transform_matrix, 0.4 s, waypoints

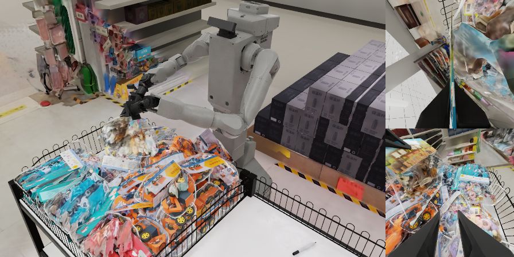R 508 -372 439, 87 24 -43, 16 -96 -22, 35. L 690 -221 527, 35 -76 -55, 19 63 -75, 2. Camera 1569 1067 1482, -62 -55 -56, -67 75 0
right matrix: 0.470 0.158 0.868 0.508 -0.124 -0.962 0.242 -0.372 0.874 -0.222 -0.433 0.439; gripper: 0.035
left matrix: -0.916 0.191 0.353 0.690 -0.159 0.634 -0.757 -0.221 -0.368 -0.749 -0.550 0.527; gripper: 0.002

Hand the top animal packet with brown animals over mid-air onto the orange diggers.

right matrix: 0.584 0.244 0.774 0.508 0.292 -0.953 0.080 -0.396 0.758 0.179 -0.628 0.373; gripper: 0.036
left matrix: -0.873 0.237 0.427 0.725 0.030 0.899 -0.437 -0.210 -0.487 -0.369 -0.792 0.492; gripper: 0.000
